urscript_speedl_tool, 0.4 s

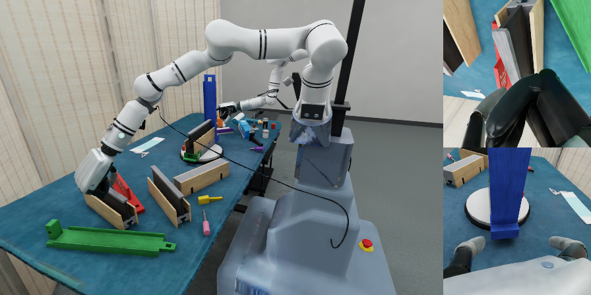R -21 369 1237, -54 46 -70, -83 -14 54, 86, tips -5 74 142, -12 147 152, -15 87 76, -34 79 72, -51 80 66. L -337 366 559, -14 80 58, -71 32 -63, 30, tips 2 92 123, 21 121 149, 21 87 84, 37 78 73, 54 80 67. Camera 486, 0 40 92, 100 1 0

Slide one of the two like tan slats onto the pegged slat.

speedl(in_tool([0.000, 0.000, 0.000, 0.00, 0.00, 0.00]), a=5) # right
rq_move(29) # right
set_thumb([0.000, 0.000, 0.000]) # right
set_index([0.000, 0.002, 0.000]) # right
set_middle([0.000, 0.000, 0.000]) # right
set_ring([0.000, 0.000, 0.000]) # right
set_little([0.000, 0.000, 0.000]) # right
speedl(in_tool([-0.001, 0.000, 0.036, 0.00, 0.00, 0.00]), a=5) # left
rq_move(168) # left
set_thumb([0.000, 0.000, 0.000]) # left
set_index([0.000, 0.000, 0.000]) # left
set_middle([0.000, 0.000, 0.000]) # left
set_ring([0.000, 0.000, 0.000]) # left
set_little([0.000, 0.000, 0.000]) # left
